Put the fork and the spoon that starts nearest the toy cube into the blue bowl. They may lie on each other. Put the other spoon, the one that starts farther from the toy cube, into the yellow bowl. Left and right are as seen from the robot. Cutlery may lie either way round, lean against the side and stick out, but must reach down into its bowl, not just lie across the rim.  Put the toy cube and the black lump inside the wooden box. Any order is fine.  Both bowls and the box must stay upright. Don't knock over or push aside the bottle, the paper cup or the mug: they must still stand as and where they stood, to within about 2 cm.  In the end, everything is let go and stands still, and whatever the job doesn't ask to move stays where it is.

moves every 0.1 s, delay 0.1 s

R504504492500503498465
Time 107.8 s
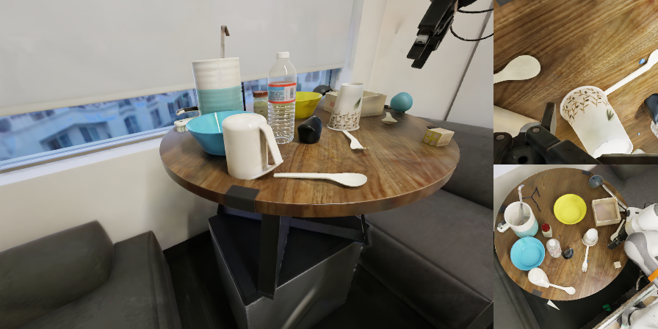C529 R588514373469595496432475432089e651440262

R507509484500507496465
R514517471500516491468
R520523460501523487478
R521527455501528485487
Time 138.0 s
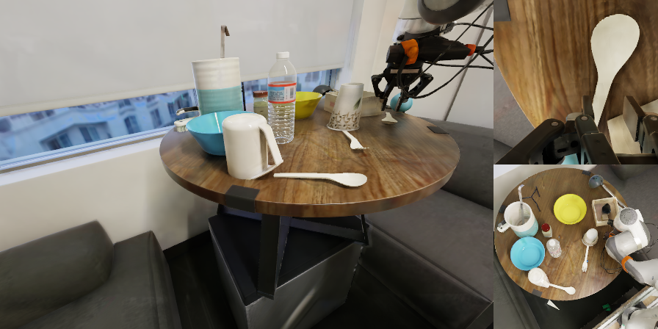C529 R601543399508598519408500539033e630434282

R500498498
R501497499
R501497499
R501498499
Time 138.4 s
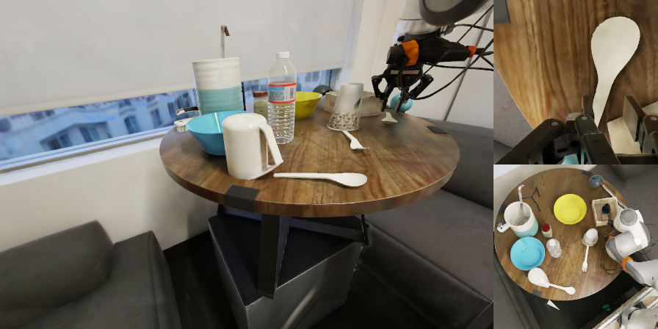C529 R601543399508598519408500539033e630434281

hold
hold
hold
hold
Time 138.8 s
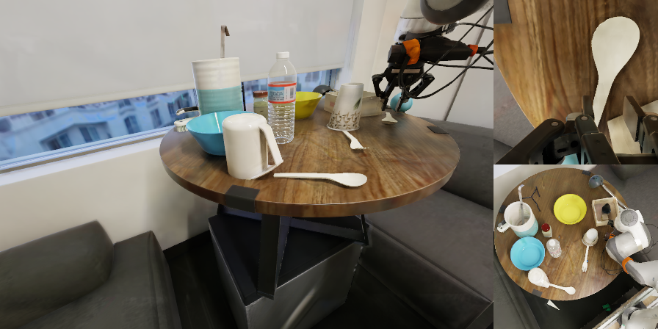C529 R601543399508598519408499539033e630434281

R500505500
R500508500
R500510500499499500500
R500511501
R500512503
R500513504
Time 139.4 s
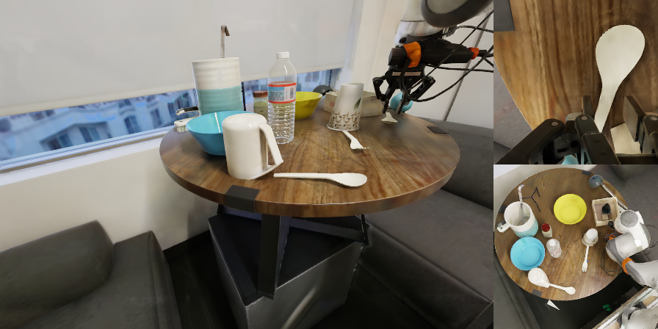C529 R602545398508598519408500539033e630434281

R499512505
R499510505
R499507506
R500505506
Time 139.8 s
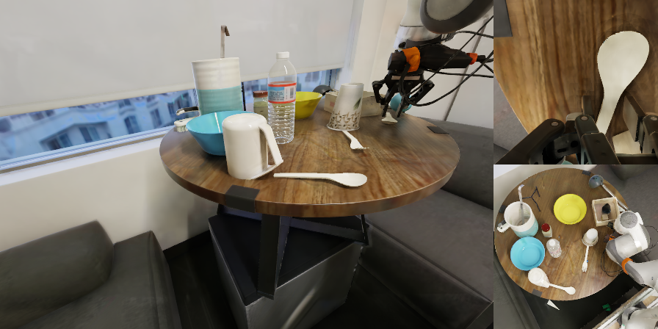C529 R602547397507598518408500538033e630434282

R500504506
R500503505
R500503505
R500503505
R500502504
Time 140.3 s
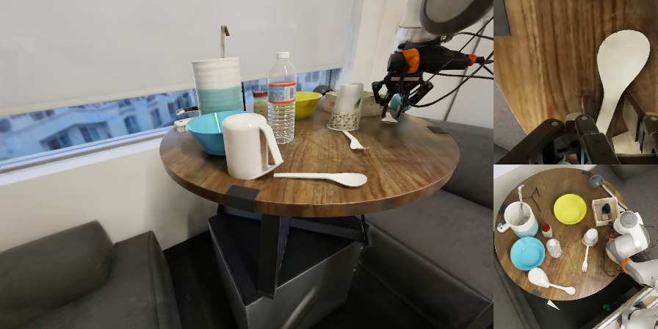C529 R602548398507598519408500538033e630434282

R500501503
R499499503
R499498503
R499498502
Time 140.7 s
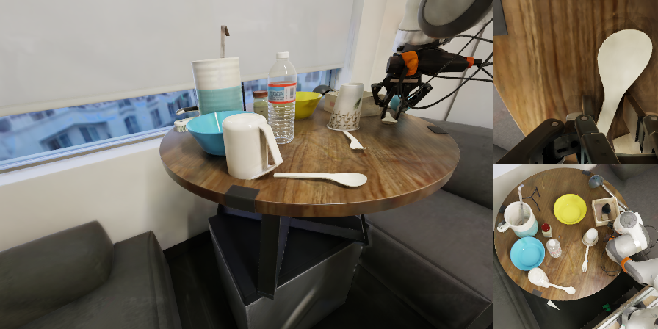C529 R602549399507598519408500538033e629434283

R500499501
R500499500
hold
hold
R500500499500500499468
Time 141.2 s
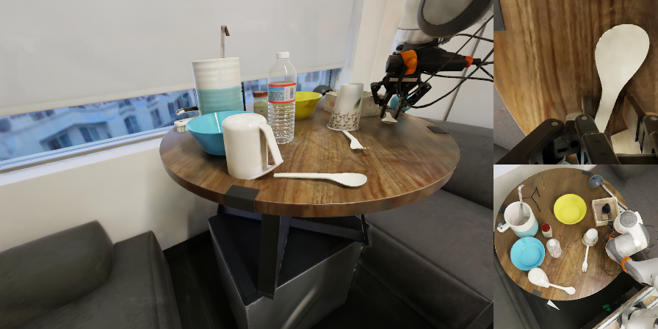C529 R601548399507598519408499538033e629434283

R500500499500500499468
R500500499500500500471
R499500499499500500480
R499501498499500500488
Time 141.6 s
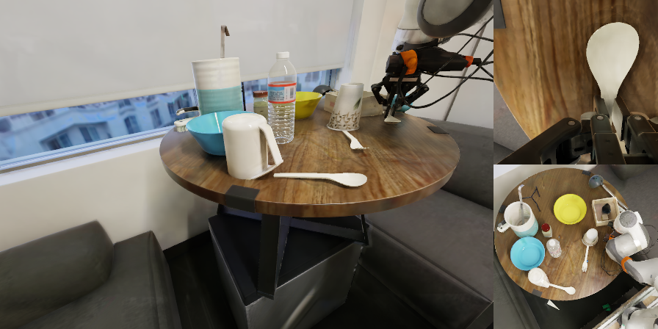C529 R602548399508598519407500538012e629434283

R499501498499500500489
R499500498499500500489
hold
hold
hold
